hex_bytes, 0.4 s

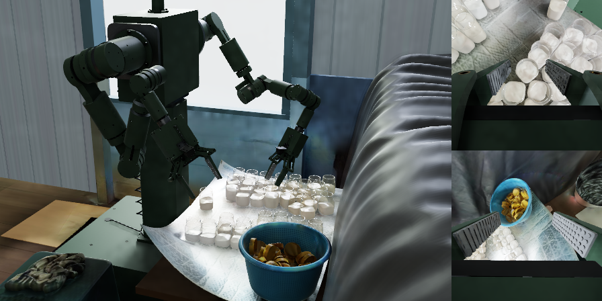R -51 608 1356, 53 83 -18, -75 36 -56, 85. L 183 820 1910, -46 86 -24, -47 -1 88, 63. Camera 931, 0 34 94, 100 0 0

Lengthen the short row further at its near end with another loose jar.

8008008008008008000007697ED90C8008008003EE
